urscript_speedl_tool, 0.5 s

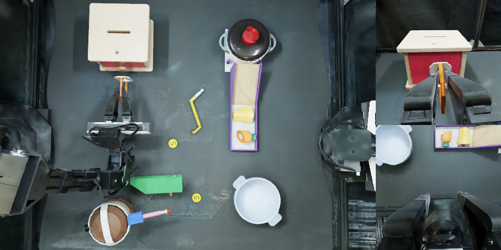R 297 601 -4, -34 94 0, 0 1 100, 36. L -165 760 134, 2 0 100, 100 -3 -2, 5. Camera 854, 1 100 6, 100 -1 0

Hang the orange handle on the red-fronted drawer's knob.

speedl(in_tool([0.000, 0.000, 0.000, 0.00, 0.00, 0.00]), a=5) # right
rq_move(107) # right
speedl(in_tool([0.001, -0.001, 0.004, 0.00, 0.01, 0.00]), a=5) # left
rq_move(255) # left
